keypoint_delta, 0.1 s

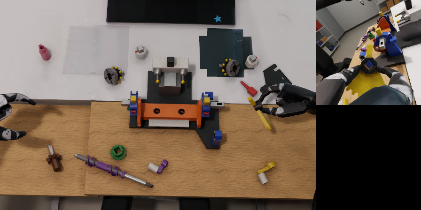R 253 1002 368, -94 21 -26, -13 49 86, 26, tips 10 92 162, 10 141 177, -5 101 117, -19 108 113, -38 117 111. L -296 934 310, 81 57 -14, 26 -13 96, 60, tips 9 92 160, 11 172 162, 26 112 111, 34 109 111, 57 108 108. Camera 1117, 0 94 35, 100 0 0

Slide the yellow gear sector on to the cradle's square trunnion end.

R482541481484438566491427534t500500500m500500500 L500500500501499504499501496t500500500i500500500m500500500
